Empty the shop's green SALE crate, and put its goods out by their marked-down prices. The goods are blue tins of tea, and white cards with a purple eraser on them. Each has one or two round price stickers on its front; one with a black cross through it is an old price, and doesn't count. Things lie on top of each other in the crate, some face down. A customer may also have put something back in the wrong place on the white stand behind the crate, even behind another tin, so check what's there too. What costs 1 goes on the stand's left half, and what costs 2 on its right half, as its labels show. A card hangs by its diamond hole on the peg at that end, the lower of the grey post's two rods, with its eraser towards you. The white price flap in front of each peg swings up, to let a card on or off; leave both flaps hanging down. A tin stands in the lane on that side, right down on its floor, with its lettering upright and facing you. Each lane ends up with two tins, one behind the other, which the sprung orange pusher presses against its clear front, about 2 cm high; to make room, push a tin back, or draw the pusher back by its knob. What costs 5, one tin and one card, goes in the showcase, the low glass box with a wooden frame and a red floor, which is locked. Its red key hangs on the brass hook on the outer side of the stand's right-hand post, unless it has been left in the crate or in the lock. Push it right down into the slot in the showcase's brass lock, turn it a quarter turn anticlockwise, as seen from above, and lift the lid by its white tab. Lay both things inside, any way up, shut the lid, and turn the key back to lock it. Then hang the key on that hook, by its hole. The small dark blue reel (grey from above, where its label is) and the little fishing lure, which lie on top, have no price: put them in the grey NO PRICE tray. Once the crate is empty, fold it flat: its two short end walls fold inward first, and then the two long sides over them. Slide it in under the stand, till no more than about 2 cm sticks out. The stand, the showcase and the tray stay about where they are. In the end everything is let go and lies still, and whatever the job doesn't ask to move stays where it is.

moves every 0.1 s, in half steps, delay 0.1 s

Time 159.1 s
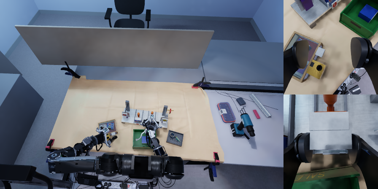C556 R525796384513568572598500483059e541773301 L454772352566553553563500422069e395709291

R499496502
R499494502
R499496502
R499496502
R498484496
R497472488
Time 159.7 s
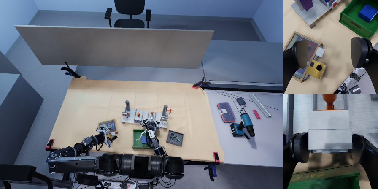C556 R525796383513569571598500482065e541773301 L454772352566553553563500422069e395709291

R496454476
R493444464500496500500
R490462458495478496500
R489486456492462491500e534502483
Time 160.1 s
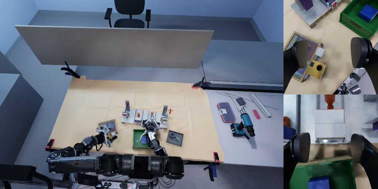C556 R524788378510569571599500485065e542773300 L454772352566553553563500422069e395709291

R489506440484446485500e561500482
R485514429481434482500
R488516432481426479500
R493516435479424478500
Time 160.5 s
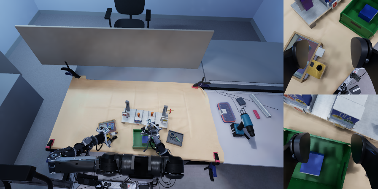C556 R519788366488577562596492527065e552772299 L454772352566553553563500422069e395709291

R492514445480424477500
R494508459483426479500
R492508471483426479500e562452570
R493508479482424478500e554444586
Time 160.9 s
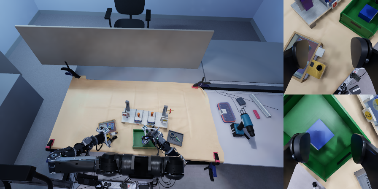C556 R515792353470589536565491576065e564768303 L454772352566553553563500422069e395709291

R502506494485426478500
R499504502487432482500
R496506502490448484500
R495504503493462487500e507454562
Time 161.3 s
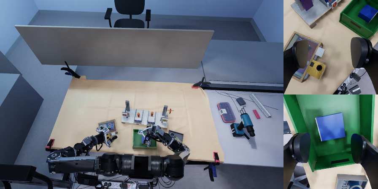C556 R514795350471595508518497598065e569760317 L454772352566553553563500422069e395709291

R492512504497478495500e509462546
R498518512502490497500
R508516509
R502506501
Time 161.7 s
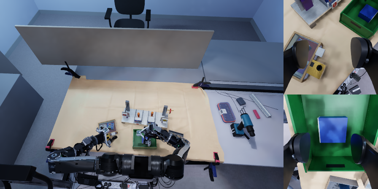C556 R512798350474597501504500600065e570755323 L454772352566553553563500422069e395709291

hold
Re502492507
R499508502500498500507
R499516504500498500507
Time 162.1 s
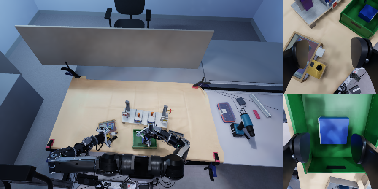C556 R512799349474597501503500600066e570755323 L454772352566553553563500422069e395709291

R496532502
R491546498
R491548493e495498506
R489542491e495496509
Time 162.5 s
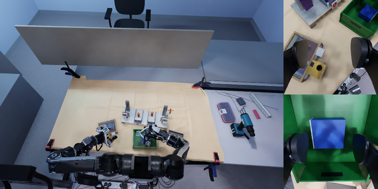C556 R512805351474597502503499600071e569755323 L454772352566553553563500422069e395709291

R498526503
R499514507
R495504503
R494502501
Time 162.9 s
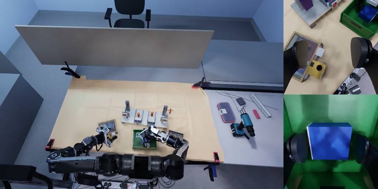C556 R511810351475597501504500600071e569755323 L454772352566553553563500422069e395709291

R496500499
hold
hold
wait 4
R499500502501500498475
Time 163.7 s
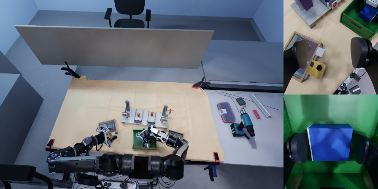C556 R511810350475597500503501600071e568755323 L454772352566553553563500422069e395709291

R500500500501500498475
R500500500500500500486
R502500501500500500491
R502500501501500498491
